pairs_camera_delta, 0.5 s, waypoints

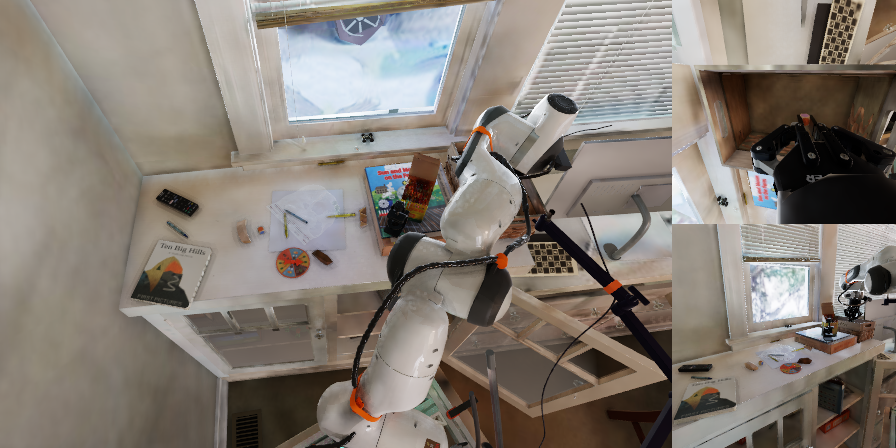R 480 -112 1155, 0 43 90, 12 90 -42, 16. Camera 1013, 0 -54 -84

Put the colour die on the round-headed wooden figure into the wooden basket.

position x=+14 y=+25 z=+56 rotation rx=+0.8 ry=-1.1 rz=-0.1 grip=-16
